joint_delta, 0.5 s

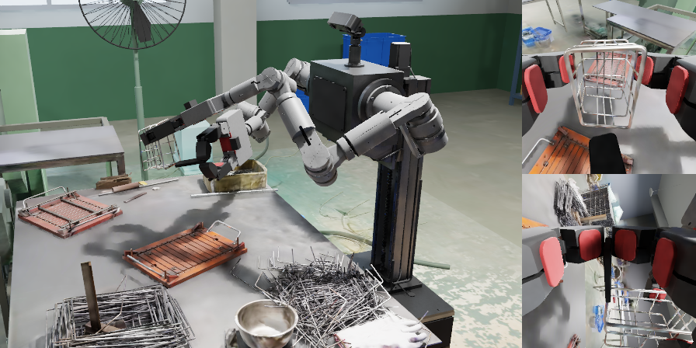R joints -64 68 48 -123 18 40 -59, 552 56 291, 70 71 -8, 21 -10 97, 2. L joints -148 -100 145 -95 -19 75 -30, 665 -81 357, 64 -61 -47, -71 -71 -6, 64. Camera 949 1676 859, -32 -88 -34, -94 34 0

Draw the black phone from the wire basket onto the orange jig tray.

R721428152500168555891498 L327468323742327601700489
